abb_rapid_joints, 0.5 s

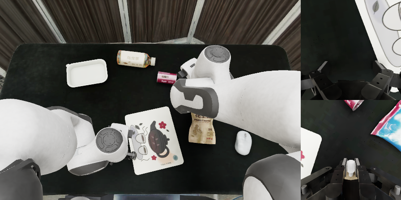R joints 14 11 -5 -141 2 153 -76, 475 -177 88, 0 0 -100, 62 -79 0, 16. L joints -20 7 3 -172 48 176 -103, 235 123 10, -1 6 -100, -13 -99 -6, 85. Camera 149 -7 872, 37 1 -93, 5 -100 1
T_ROB_R: MoveAbsJ [14.0,11.3,-5.0,-141.5,1.9,152.8,-75.6], vmax, fine, tool0;
T_ROB_R: g_MoveTo 15.5;
T_ROB_L: MoveAbsJ [-20.1,7.5,2.8,-171.7,48.4,176.5,-103.0], vmax, fine, tool0;
T_ROB_L: g_MoveTo 84.9;

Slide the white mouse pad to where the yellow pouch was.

T_ROB_R: g_MoveTo 0.2;
T_ROB_L: MoveAbsJ [-21.2,8.2,-1.3,-170.5,42.8,175.6,-105.7], vmax, fine, tool0;
T_ROB_L: g_MoveTo 85.0;
